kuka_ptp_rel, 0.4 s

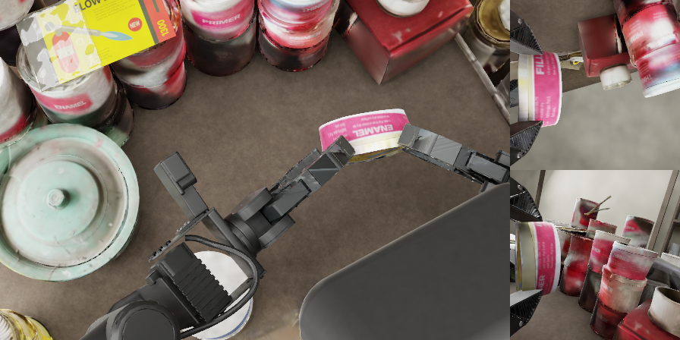R joints 46 -24 -11 -118 -83 27 27, 298 -182 199, 77 62 -14, 7 -30 -95, 81. L joints -28 44 -82 -106 106 -3 -11, 317 -99 198, 35 -92 -15, -20 -23 95, 79. Camera 105 100 1107, 24 -10 -96, -40 -92 0

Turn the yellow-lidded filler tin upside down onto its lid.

R: PTP_REL {A1 -6.60, A2 -5.47, A3 3.47, A4 4.63, A5 9.98, A6 -1.29, A7 9.35}
R: GRIP(74.5)
L: PTP_REL {A1 -7.39, A2 -1.25, A3 -0.52, A4 9.17, A5 -8.35, A6 9.90, A7 -12.89}
L: GRIP(74.3)
